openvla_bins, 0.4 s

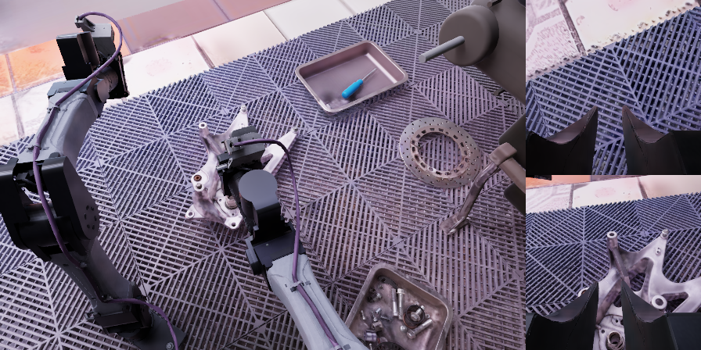R -74 -38 675, -40 -75 52, 91 -31 26, 21. L -361 -228 827, -10 -48 87, 99 -5 9, 23. Camera 804, 0 -49 -87

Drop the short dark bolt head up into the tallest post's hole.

166 121 128 114 143 139 63 128 128 128 128 128 128 68
